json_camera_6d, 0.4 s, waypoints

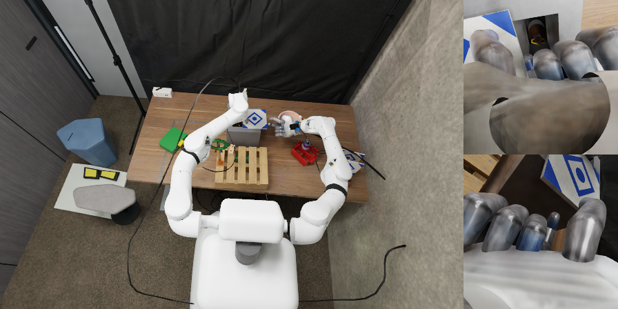R 224 -190 1437, -96 -25 14, 0 -48 -88, 37, tips -49 -146 219, -51 -202 220, -19 -163 136, 2 -167 131, 22 -172 125. L 66 -197 1413, 21 75 62, -46 -49 74, 48, tips -46 135 216, -48 204 219, -11 152 137, 10 155 132, 31 158 127. Camera 1379, 1 -48 -88
{"right": {"position": [0.224, -0.190, 1.437], "rotation": [-0.285, 0.841, -0.461, -0.002, -0.481, -0.877], "gripper": 0.037, "thumb": [-0.049, -0.146, 0.219], "index": [-0.051, -0.202, 0.220], "middle": [-0.019, -0.163, 0.136], "ring": [0.002, -0.167, 0.131], "little": [0.022, -0.172, 0.125]}, "left": {"position": [0.066, -0.197, 1.413], "rotation": [-0.861, 0.444, -0.247, -0.463, -0.486, 0.741], "gripper": 0.048, "thumb": [-0.046, 0.135, 0.216], "index": [-0.048, 0.204, 0.219], "middle": [-0.011, 0.152, 0.137], "ring": [0.010, 0.155, 0.132], "little": [0.031, 0.158, 0.127]}}

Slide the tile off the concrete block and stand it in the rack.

{"right": {"position": [0.202, -0.189, 1.437], "rotation": [-0.270, 0.848, -0.455, 0.001, -0.473, -0.881], "gripper": 0.038, "thumb": [-0.049, -0.147, 0.219], "index": [-0.051, -0.202, 0.220], "middle": [-0.019, -0.163, 0.136], "ring": [0.002, -0.167, 0.131], "little": [0.022, -0.172, 0.125]}, "left": {"position": [0.066, -0.197, 1.413], "rotation": [-0.860, 0.445, -0.247, -0.464, -0.486, 0.740], "gripper": 0.049, "thumb": [-0.046, 0.135, 0.216], "index": [-0.048, 0.205, 0.219], "middle": [-0.011, 0.152, 0.137], "ring": [0.010, 0.155, 0.132], "little": [0.031, 0.158, 0.127]}}
